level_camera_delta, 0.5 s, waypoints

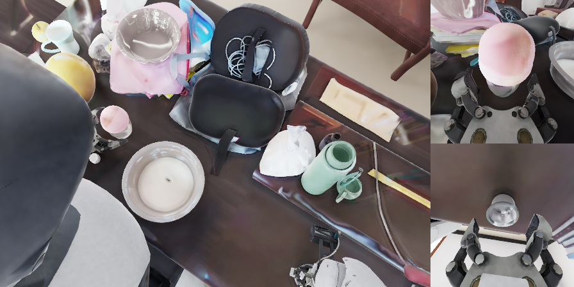R 253 938 -59, 0 100 0, 96 0 -28, 105. L -300 950 379, 81 15 57, 58 -1 -81, 110. Camera 1007, 0 95 32, 100 0 0

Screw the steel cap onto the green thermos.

R497526498500500500497 L499500499500500500501
